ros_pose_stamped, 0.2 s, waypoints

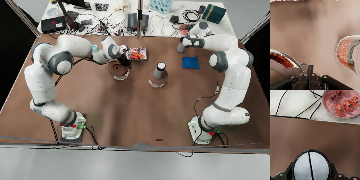R 816 -463 124, 44 2 -90, 10 -99 2, 72. L 478 76 119, -12 -54 -83, -20 -81 55, 0. Camera -202 18 1110, 42 1 -91, 4 -100 1
right_pose: {position: {x: 0.8158, y: -0.4628, z: 0.1243}, orientation: {x: 0.973, y: 0.052, z: 0.227, w: 0.000}}
right_gripper: {position: 0.0722}
left_pose: {position: {x: 0.4781, y: 0.0764, z: 0.1194}, orientation: {x: 0.951, y: -0.112, z: -0.031, w: 0.287}}
left_gripper: {position: 0.0000}

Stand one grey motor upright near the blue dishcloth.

right_pose: {position: {x: 0.8060, y: -0.4626, z: 0.1226}, orientation: {x: 0.976, y: 0.045, z: 0.215, w: -0.012}}
right_gripper: {position: 0.0880}
left_pose: {position: {x: 0.4770, y: 0.0755, z: 0.1199}, orientation: {x: 0.950, y: -0.114, z: -0.035, w: 0.288}}
